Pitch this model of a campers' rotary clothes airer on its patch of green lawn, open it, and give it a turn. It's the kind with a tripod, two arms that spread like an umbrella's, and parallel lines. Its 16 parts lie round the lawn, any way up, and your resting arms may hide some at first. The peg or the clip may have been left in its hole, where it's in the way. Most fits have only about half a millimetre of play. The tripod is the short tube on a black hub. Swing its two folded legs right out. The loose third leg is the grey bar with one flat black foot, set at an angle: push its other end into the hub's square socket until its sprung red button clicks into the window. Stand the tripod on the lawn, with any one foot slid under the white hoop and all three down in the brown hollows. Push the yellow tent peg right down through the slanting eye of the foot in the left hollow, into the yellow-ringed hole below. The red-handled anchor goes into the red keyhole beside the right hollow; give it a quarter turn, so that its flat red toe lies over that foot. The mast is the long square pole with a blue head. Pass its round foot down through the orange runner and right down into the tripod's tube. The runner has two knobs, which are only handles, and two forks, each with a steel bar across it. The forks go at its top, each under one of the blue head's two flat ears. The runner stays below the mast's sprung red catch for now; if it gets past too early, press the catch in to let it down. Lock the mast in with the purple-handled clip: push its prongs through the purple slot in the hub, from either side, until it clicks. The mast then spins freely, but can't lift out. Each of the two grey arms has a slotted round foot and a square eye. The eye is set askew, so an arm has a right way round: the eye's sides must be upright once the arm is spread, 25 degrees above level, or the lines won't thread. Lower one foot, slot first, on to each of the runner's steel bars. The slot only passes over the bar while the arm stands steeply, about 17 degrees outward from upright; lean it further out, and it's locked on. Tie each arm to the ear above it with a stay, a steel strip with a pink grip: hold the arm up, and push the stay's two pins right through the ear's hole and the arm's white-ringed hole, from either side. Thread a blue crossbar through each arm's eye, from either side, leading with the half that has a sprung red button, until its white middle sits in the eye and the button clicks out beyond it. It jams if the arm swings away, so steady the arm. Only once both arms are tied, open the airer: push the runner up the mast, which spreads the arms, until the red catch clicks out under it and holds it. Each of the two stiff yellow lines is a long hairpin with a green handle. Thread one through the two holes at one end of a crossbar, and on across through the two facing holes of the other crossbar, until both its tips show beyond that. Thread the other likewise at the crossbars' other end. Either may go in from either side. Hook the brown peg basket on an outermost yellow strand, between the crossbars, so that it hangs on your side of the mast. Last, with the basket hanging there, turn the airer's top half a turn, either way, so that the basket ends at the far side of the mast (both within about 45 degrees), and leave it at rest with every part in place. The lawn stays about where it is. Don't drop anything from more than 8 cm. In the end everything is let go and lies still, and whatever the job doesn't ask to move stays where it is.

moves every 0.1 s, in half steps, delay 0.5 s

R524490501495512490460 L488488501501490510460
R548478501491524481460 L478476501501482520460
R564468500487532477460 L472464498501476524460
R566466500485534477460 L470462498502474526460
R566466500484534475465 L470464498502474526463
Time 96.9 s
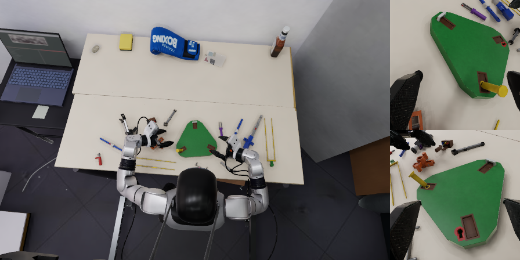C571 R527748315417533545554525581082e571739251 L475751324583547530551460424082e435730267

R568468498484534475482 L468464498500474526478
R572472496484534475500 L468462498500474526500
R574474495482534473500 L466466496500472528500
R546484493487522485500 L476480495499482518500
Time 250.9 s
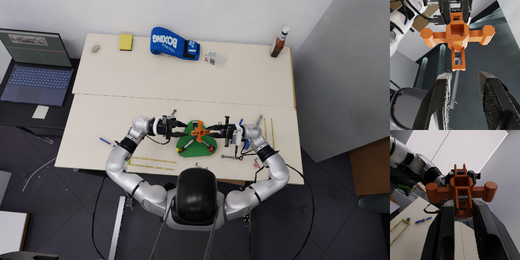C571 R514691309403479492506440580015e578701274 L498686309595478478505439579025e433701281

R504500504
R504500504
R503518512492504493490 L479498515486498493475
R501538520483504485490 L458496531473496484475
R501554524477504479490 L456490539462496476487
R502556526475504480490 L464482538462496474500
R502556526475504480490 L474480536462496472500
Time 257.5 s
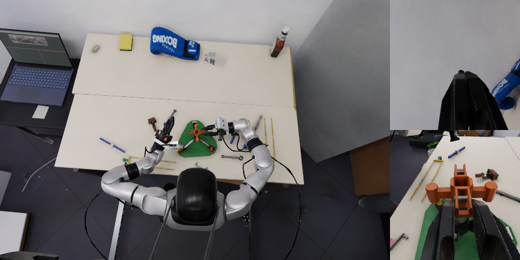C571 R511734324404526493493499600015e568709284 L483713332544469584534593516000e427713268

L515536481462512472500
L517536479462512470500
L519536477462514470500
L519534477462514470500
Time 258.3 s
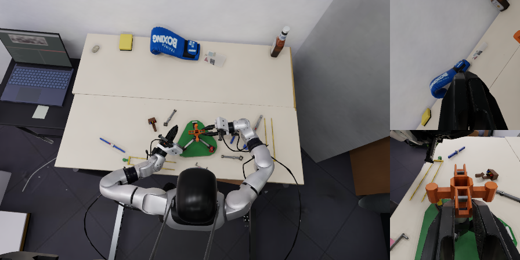C571 R511734324404526493493499600015e568709284 L486726327549495587561574470000e426713265

L520532467464514468500e499518482
L522532465464514466500
L522524469468512468500
L520516473474510472500
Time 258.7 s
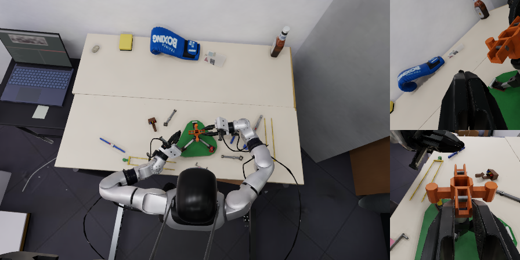C571 R511734324404526493493499600015e568709284 L489731323555503583570553452000e425714262

L516518475477508477500
L511516481483506485500
L509514483485506487500
L509514483485506487500
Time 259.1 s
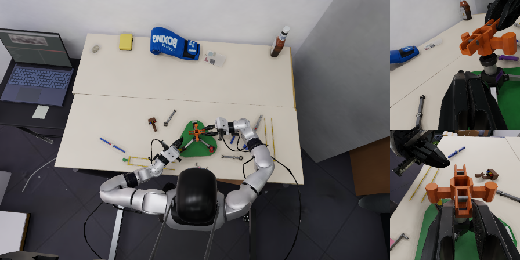C571 R511734324404526493493499600015e568709284 L493736317562508578573528438000e425717260

L511514481485506487500
L511514479485506487500
L511514479485506487500
L511512481485504487500
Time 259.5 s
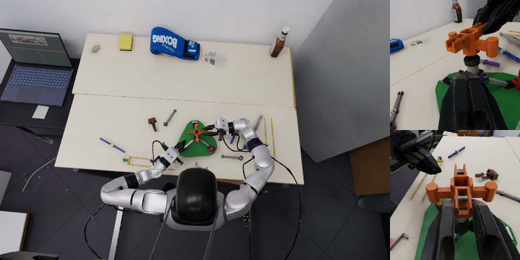C571 R511734324404526493493499600015e568709284 L494738315566508575573515434000e426719259

L509508487490504493500
L505508490492502497500
L503506492494502498500
L503506492
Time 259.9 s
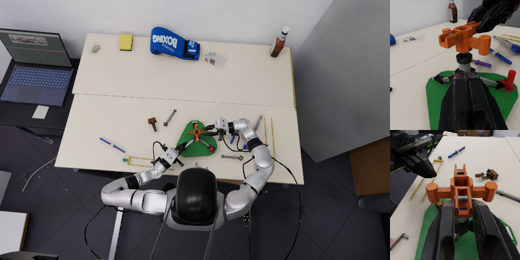C571 R511734324404526493493499600015e568709284 L495739312568508573573506432000e426720258

L503506492
L503506492
L505504492
L503504492
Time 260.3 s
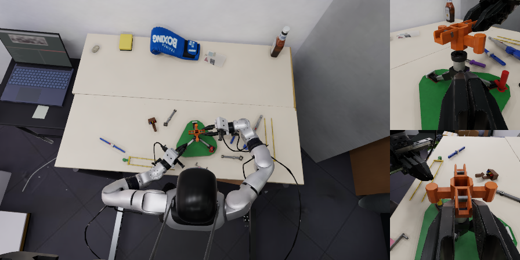C571 R511734324404526493493499600015e568709284 L496740312569508572572502431000e426720258

L503506492
L505506492
L505504492
L505504492
L505506492
R500504500 L505504492
R500510500 L505504492
R500514500 L505504492
R498514500 L505504492
R498512500 L505504492
R498510500 L504504494
R498508498 L502502496
R498504498
R498504498
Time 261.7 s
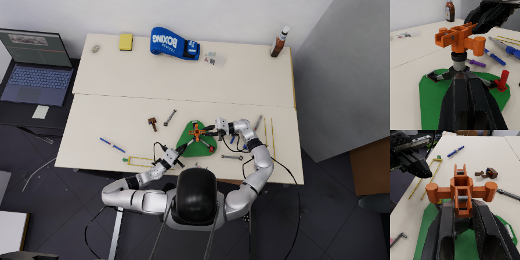C571 R512736324404526494493499600015e568710284 L496740312569509572572502431000e426720258

R498502498
R498502496
R498502496
R498502498
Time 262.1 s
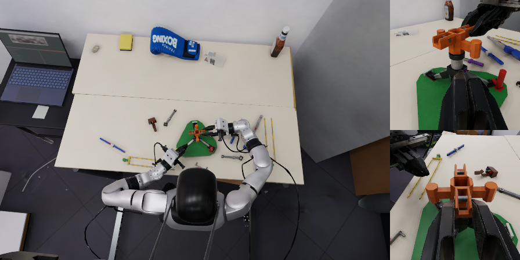C571 R512737325404526494493499600015e567711284 L496740311569509572572500431000e426720258

R498502498
R498502498
R496502496
R496502496
R498502496
R498502496
R496504494496496498490
R496504494496496498490
R496504496
R496504496
R496504496
R496504496
R496504496
